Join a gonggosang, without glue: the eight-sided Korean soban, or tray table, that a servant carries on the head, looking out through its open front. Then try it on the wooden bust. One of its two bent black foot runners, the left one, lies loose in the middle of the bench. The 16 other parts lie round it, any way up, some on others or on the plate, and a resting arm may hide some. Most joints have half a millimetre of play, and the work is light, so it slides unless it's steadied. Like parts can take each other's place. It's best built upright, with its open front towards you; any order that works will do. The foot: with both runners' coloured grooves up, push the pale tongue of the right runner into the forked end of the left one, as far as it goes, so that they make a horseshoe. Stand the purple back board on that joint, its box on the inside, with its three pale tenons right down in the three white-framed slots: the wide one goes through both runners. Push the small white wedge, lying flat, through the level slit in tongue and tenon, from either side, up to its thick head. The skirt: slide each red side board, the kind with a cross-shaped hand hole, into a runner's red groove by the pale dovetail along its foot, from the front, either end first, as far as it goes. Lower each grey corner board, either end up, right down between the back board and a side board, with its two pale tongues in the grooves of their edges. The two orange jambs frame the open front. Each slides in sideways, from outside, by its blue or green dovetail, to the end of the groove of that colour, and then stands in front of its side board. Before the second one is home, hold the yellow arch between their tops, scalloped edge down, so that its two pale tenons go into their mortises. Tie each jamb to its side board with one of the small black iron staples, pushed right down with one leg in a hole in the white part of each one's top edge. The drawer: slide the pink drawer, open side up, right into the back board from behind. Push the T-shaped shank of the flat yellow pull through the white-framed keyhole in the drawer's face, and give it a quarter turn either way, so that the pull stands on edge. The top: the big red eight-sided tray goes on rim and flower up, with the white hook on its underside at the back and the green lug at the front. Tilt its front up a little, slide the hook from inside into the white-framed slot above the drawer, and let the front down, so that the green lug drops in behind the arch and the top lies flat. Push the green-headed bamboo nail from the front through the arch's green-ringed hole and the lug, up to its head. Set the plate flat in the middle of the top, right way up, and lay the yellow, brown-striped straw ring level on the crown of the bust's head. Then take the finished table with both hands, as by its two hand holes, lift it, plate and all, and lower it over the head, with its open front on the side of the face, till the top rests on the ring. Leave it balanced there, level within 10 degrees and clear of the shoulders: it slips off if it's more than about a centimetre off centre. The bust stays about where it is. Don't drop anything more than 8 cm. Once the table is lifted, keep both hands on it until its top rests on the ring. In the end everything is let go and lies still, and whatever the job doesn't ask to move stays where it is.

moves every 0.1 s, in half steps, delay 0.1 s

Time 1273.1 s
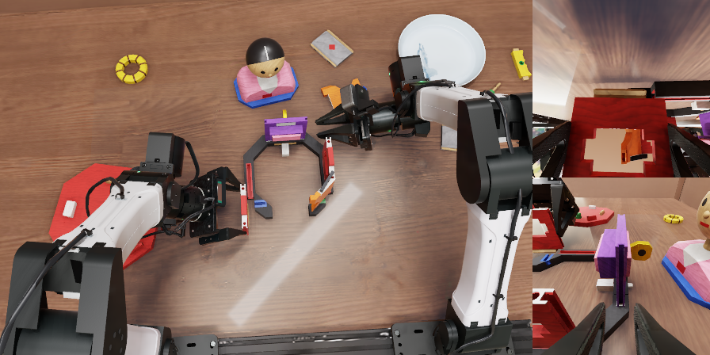C571 R522700345404525492491497600026 L483701305571570508494494600080

hold
hold
hold
hold
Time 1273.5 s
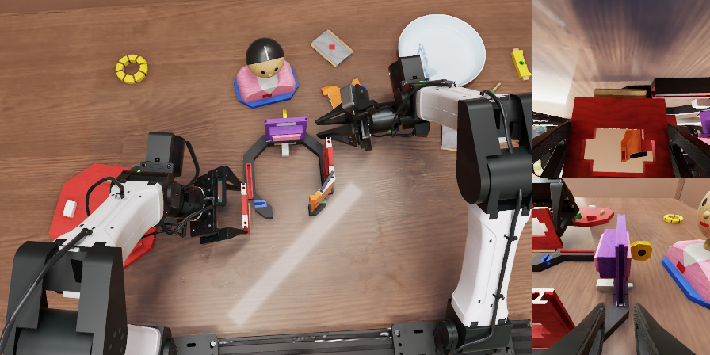C571 R522700345404525492491497600026 L484701305572569508494494600080

R490502500 L503502502
R482504501497500500500 L509504505
R475508496492500501500 L513506506
R476512489488500498500 L513506506
R486514486486502499500 L508506503
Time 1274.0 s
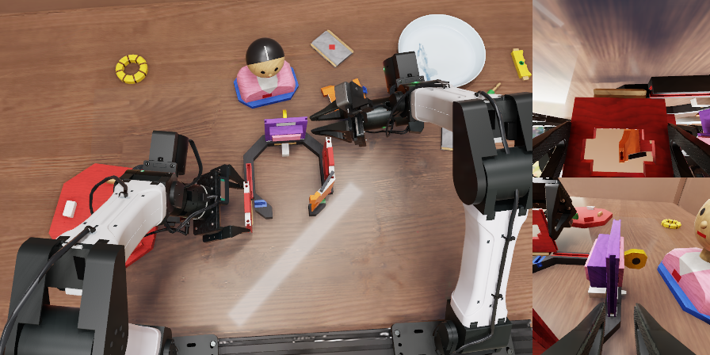C571 R519699347403524492490492599026 L485701306572569509494493600080

R491518483486502499500 L502504501
R492518481487502497500 L501502498
R491518480487500497500
R487518477487500497500
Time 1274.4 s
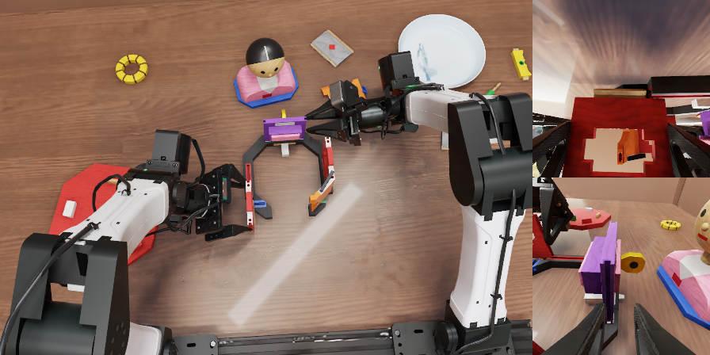C571 R517699347403524493491493599026 L486701307572569508494494600080

R486518479490500497500
R489518478490500497500
R489518478490500497500
R493516479490500497489
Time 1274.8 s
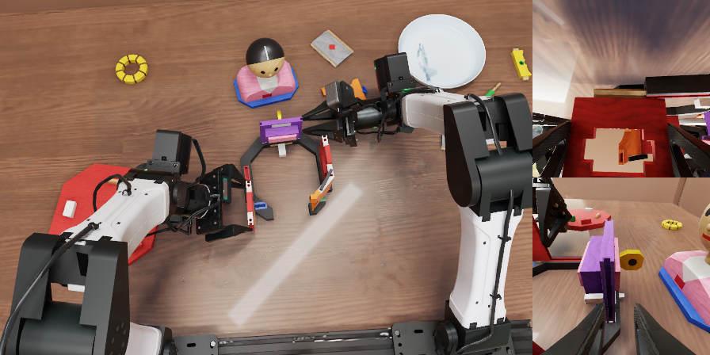C571 R515700347403523493491494599026 L486701307572569508494495600080

R495516478490498497489
R501514483491500498495
R503512487494500498500
R504512488494500498500
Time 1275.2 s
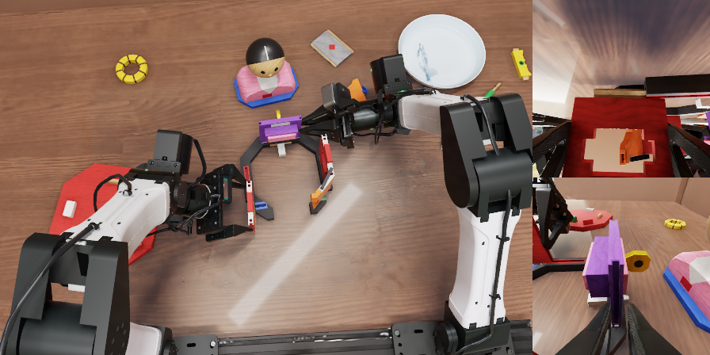C571 R514700346403524491490495599016 L486702307572569508494495600080

R504512488494500498500
R503512490
R502510491
R502508494
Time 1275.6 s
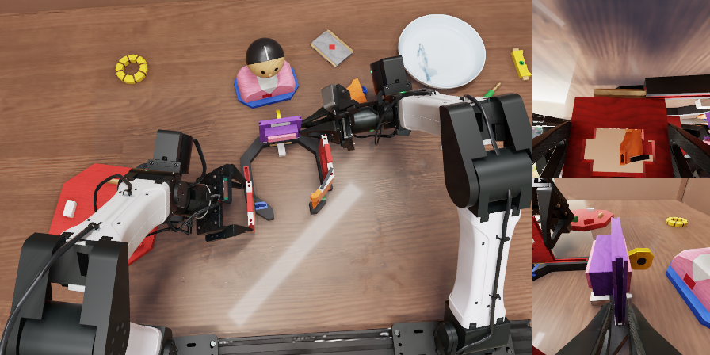C571 R514701345403524491490497599016 L486702307572569508494495600080

R501504496
hold
R501502498500500500494
R501502498500500500494
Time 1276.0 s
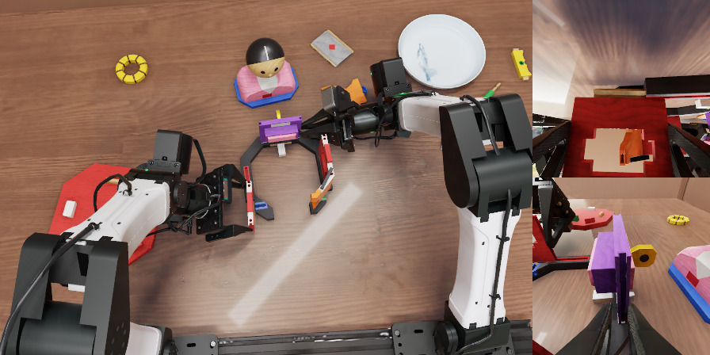C571 R514701344403524491490498599014 L486702307571569508494495600080

hold
hold
hold
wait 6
R500500500500500500490
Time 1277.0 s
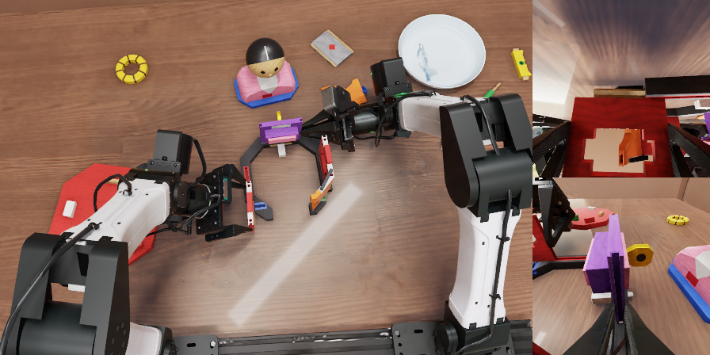C571 R514702345403524491490498599010 L486702307571570508494495600080

R500500500500500500490
R500500500500500500491
R500500500498500499491
R500500500498500499491
R500500500
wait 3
L500500500503492500490
L502500501503484500490
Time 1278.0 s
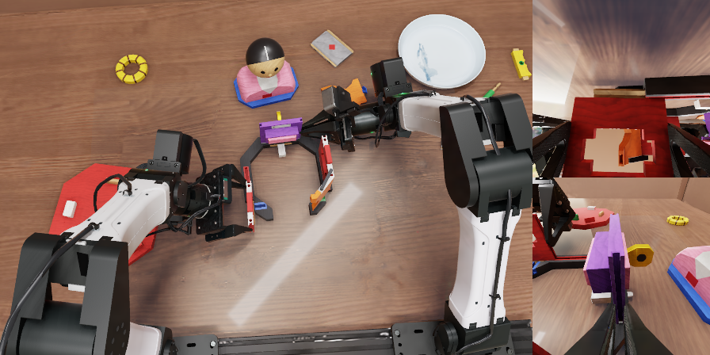C571 R514702345403524491490497599009 L486702307571570509493494600080

L499500504502484501490
L498500509499488502490
L497502510499494502490
L497502513
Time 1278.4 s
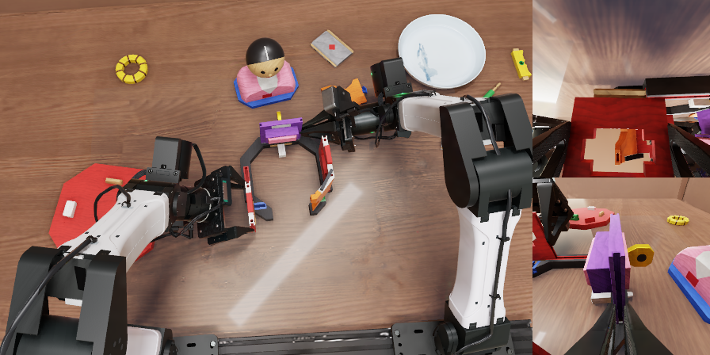C571 R514702344403524491490497599009 L486701306571569514488493599080

L497502513
L497502513
L497502513
L497502513
L498502512
L498502512
L498500512
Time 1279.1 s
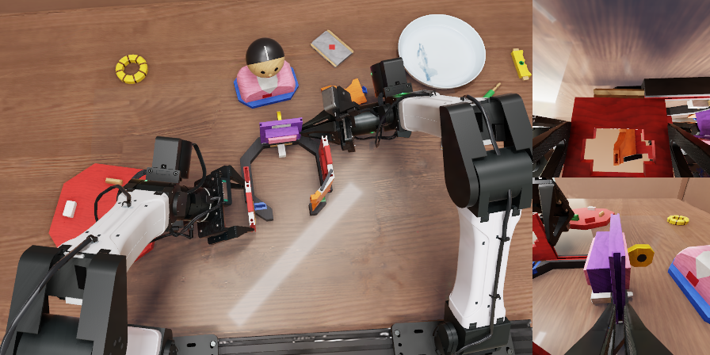C571 R514702344403524491490498599009 L486702307571569514487493599080

L501500506
hold
hold
hold
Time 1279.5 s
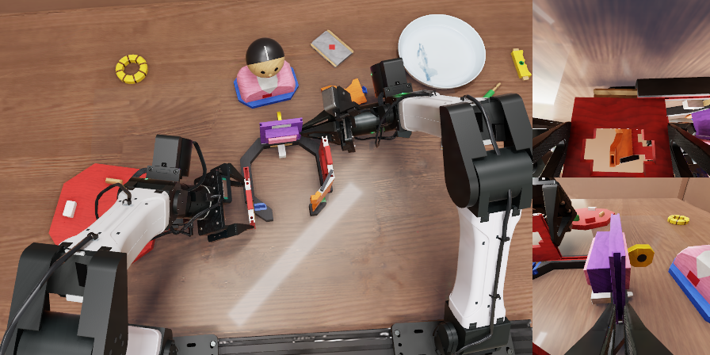C571 R514702344403524491490498599009 L485702308570569515487493599080

L499498502496500499490
L499496502490500500490
L499496504491500498490
L501498506
L499498507
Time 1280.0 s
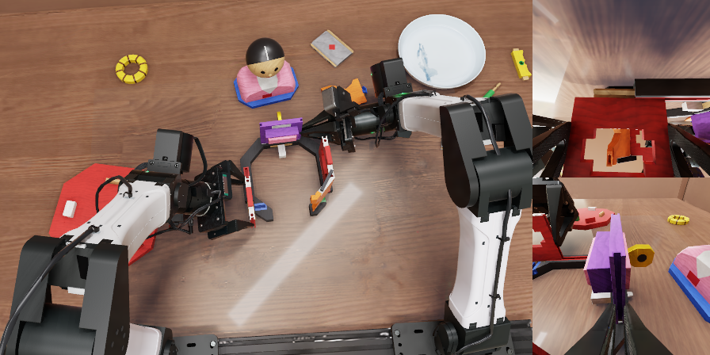C571 R514702344403524491490498599009 L486702309570570512486496599080

L498498509
L498498509
L499498507
L499498507
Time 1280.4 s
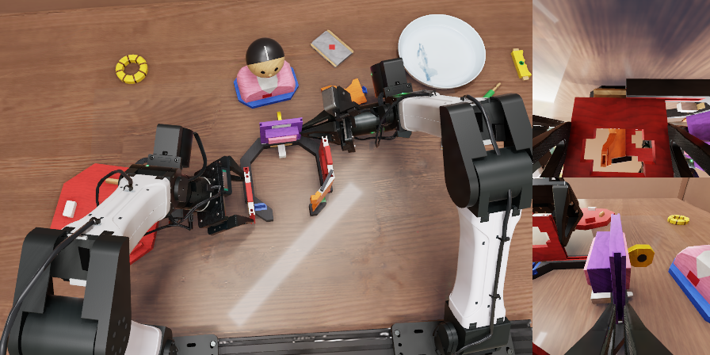C571 R514702344403524491490498599009 L485702311570570512486497599080

L500498510
L500498510
L500498510
L501498506
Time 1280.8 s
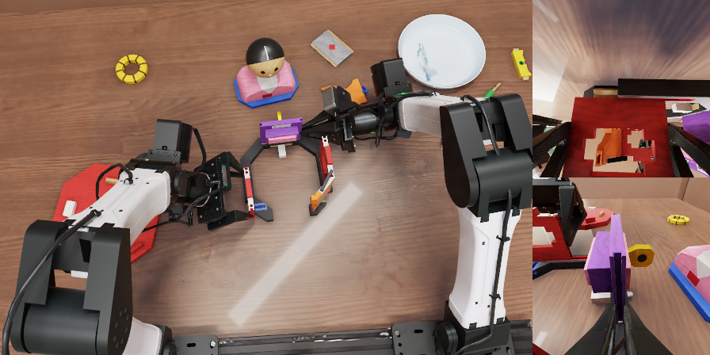C571 R514702344403524491490498599009 L485702312570570512485498599080

hold
hold
hold
hold
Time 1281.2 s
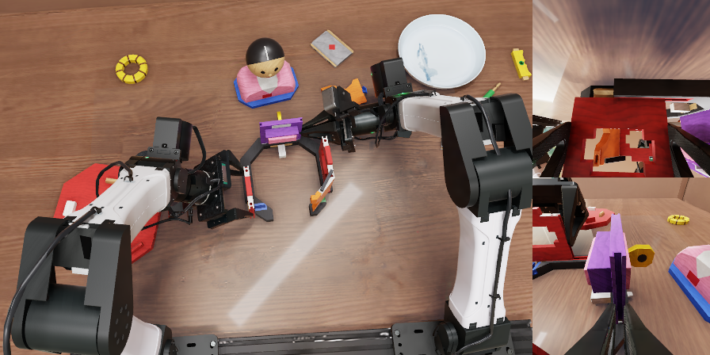C571 R514702344403524491490498599009 L485702313570570512486497599080

hold
hold
hold
L500498497500502500514
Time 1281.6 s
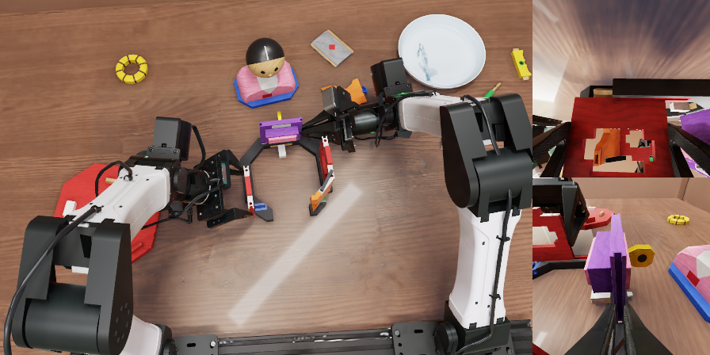C571 R514702344403524491490498599009 L485702314570570512486497599080

L500498497500502500506
L500498497500500500505
L496504492
L492506497
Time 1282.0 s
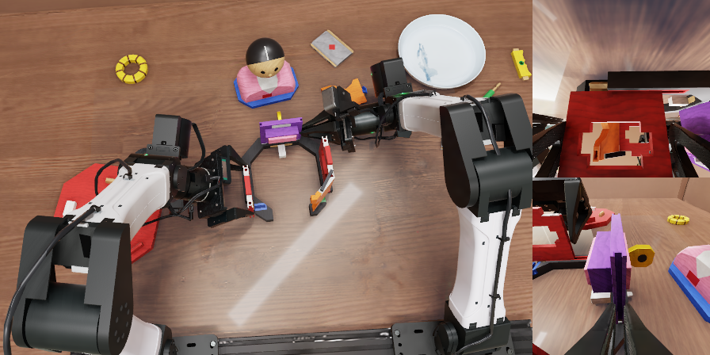C571 R514702344403524491490498599009 L486700314572569512488495599086

L492506504
L493506512
L492506519
L492506519
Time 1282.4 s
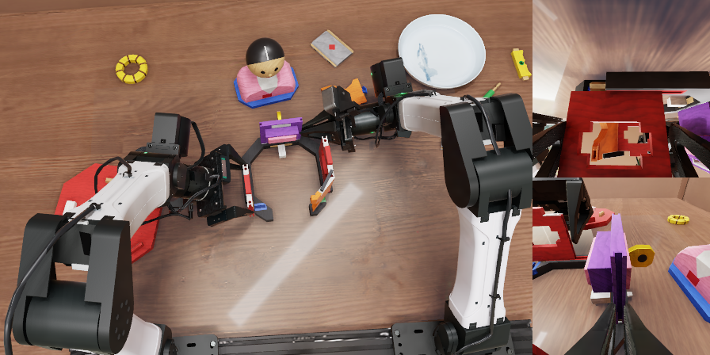C571 R514702344403524491490498599009 L485700315572569512487496599086

L492504519
L492504519
L492506519
L492506519
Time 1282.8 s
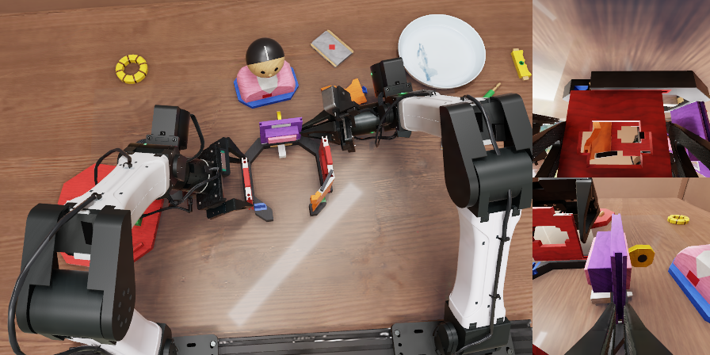C571 R514702344403524491490498599009 L485700319571569512487496599086

L492506519
L492504519
L492504519
L494506513
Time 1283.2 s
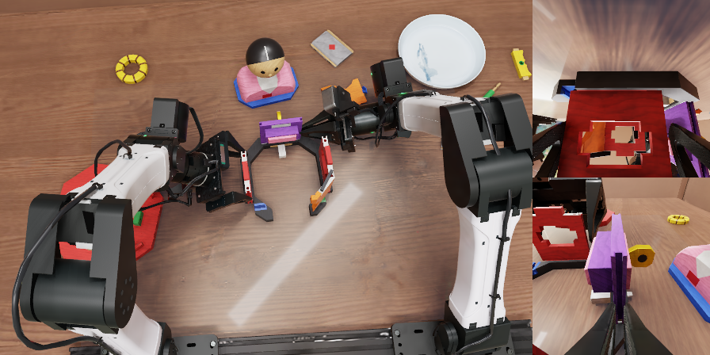C571 R514702344403524491490498599009 L484700322571569512487496599086

L494506513
L494506513
L493506512
L494506508
